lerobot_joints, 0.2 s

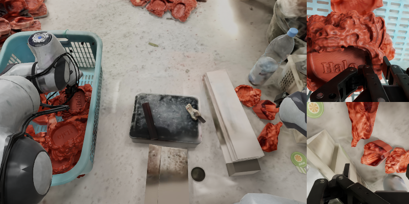R joints -27 -29 -14 -161 -14 147 14, 318 -561 206, 17 -17 -97, 70 72 0, 88. L joints -7 25 0 -107 1 139 90, 668 234 139, 13 0 -99, 98 -14 13, 21. Camera 84 26 954, 47 -11 -88, -24 -97 0
{"right_j1.pos": -26.7, "right_j2.pos": -28.6, "right_j3.pos": -13.5, "right_j4.pos": -161.3, "right_j5.pos": -13.6, "right_j6.pos": 146.6, "right_j7.pos": 14.4, "right_grip.pos": 100, "left_j1.pos": -6.8, "left_j2.pos": 24.7, "left_j3.pos": 0.4, "left_j4.pos": -107.0, "left_j5.pos": 0.7, "left_j6.pos": 139.4, "left_j7.pos": 90.1, "left_grip.pos": 24}

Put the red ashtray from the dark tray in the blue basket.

{"right_j1.pos": -26.7, "right_j2.pos": -28.6, "right_j3.pos": -13.5, "right_j4.pos": -161.3, "right_j5.pos": -13.6, "right_j6.pos": 146.6, "right_j7.pos": 14.4, "right_grip.pos": 100, "left_j1.pos": -6.8, "left_j2.pos": 24.4, "left_j3.pos": 0.4, "left_j4.pos": -107.2, "left_j5.pos": 0.7, "left_j6.pos": 139.4, "left_j7.pos": 90.1, "left_grip.pos": 49}
